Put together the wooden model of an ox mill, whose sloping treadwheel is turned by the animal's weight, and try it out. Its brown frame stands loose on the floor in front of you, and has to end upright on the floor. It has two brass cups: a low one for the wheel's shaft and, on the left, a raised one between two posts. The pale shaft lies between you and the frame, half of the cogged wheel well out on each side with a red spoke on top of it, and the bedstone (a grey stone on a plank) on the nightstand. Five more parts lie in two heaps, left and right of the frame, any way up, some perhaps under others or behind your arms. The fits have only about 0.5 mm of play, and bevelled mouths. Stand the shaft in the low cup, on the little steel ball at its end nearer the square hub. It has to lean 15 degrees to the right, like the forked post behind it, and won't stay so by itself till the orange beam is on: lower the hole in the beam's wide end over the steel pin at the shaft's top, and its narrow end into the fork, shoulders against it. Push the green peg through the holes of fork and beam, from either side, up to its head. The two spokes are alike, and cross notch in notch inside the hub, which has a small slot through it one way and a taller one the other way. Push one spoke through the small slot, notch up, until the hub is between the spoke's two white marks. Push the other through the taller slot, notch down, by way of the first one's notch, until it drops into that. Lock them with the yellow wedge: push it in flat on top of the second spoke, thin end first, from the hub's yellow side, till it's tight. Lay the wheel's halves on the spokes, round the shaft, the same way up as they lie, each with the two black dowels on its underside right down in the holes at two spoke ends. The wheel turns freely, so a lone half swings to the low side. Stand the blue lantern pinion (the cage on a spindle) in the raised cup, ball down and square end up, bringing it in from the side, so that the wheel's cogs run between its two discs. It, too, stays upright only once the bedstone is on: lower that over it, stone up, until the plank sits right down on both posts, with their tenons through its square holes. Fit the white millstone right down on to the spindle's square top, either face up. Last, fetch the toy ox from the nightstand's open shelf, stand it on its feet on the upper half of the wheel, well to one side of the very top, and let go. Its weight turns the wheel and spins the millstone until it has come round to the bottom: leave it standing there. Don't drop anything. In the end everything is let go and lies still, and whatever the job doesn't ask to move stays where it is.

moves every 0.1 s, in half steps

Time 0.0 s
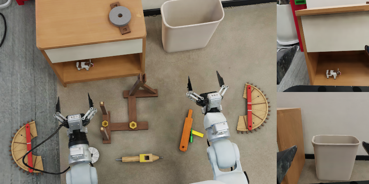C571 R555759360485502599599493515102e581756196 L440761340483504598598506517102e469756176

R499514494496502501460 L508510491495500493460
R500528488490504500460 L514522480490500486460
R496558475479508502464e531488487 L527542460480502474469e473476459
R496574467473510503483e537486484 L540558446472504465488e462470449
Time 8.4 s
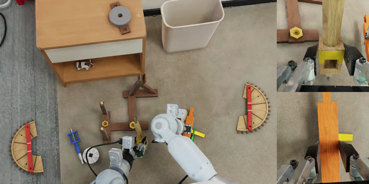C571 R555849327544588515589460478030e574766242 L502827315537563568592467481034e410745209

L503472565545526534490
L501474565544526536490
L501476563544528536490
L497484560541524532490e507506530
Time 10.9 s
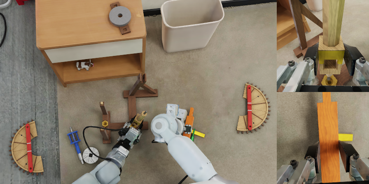C571 R555849327544588515589460478030e574766242 L500830335539539583584522450034e415749222

L498512498
L498512498
L498510498
L498510498
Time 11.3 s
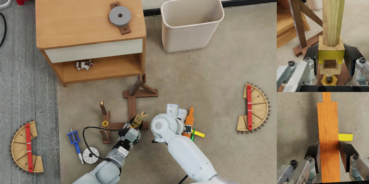C571 R555849327544588515589460478030e574766242 L499832335539539583584522450034e416750222

L498510498
L497512495
L497512495
L497510495
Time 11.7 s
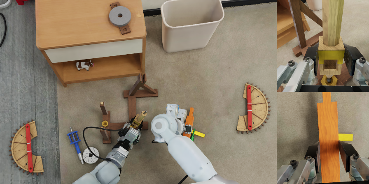C571 R555849327544588515589460478030e574766242 L499833335540538583584522450034e416750222

L497510495
L496508497
L498504498
L498504498
L498504498
L498502498
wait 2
R495486505503498505490
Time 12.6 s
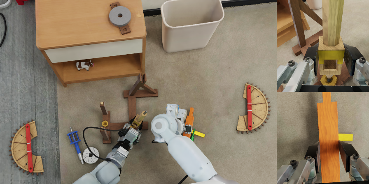C571 R554849327544589516589460478030e576766242 L499833335539539583584522450034e416750222

R492470511508496512490
R484440522518490524490e584492482 L498502498502500500490
R481418527527486533490e617482480 L498502498504502499490
R473392540534480538490
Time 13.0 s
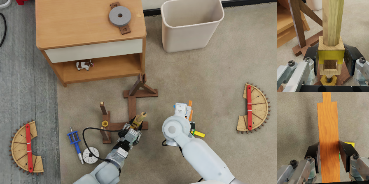C571 R551836332525592531596481481030e591764239 L499833335540538583584522450034e416750222

R461382538533478544490
R451386538523482541490 L500500500504500499490
R444394539512484533490e563472536
R421408543500486524490e521486579
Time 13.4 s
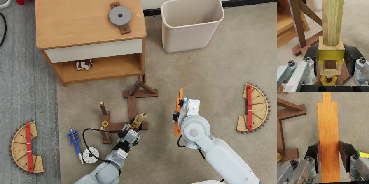C571 R540816338495590543599509492030e605758241 L499834335540537584584522450034e417751222

R416412552493486515490
R395418553487486516490
R399424553483486513490e473472643
R407438553486486512490e471466631
